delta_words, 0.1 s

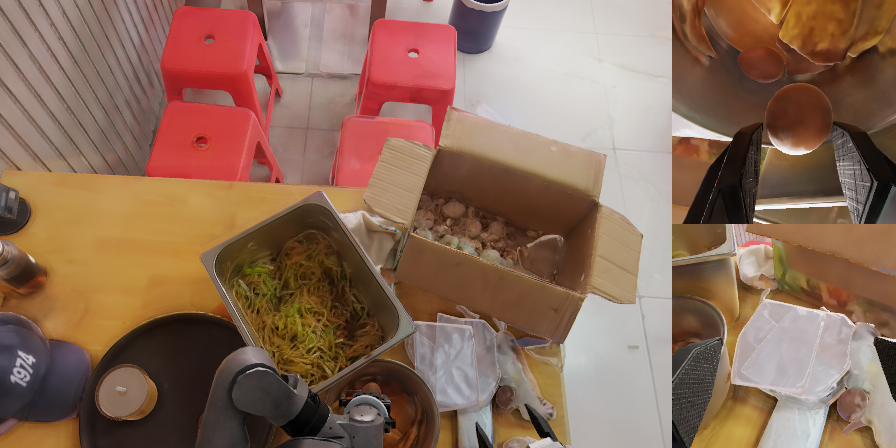R 276 923 94, -32 26 91, 95 5 31, 82. L 67 963 125, 14 92 37, -99 11 8, 36. Camera 1092, 1 91 42, 100 -1 0

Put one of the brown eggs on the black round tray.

R right 0 L right 0 tipaway 0 close 5
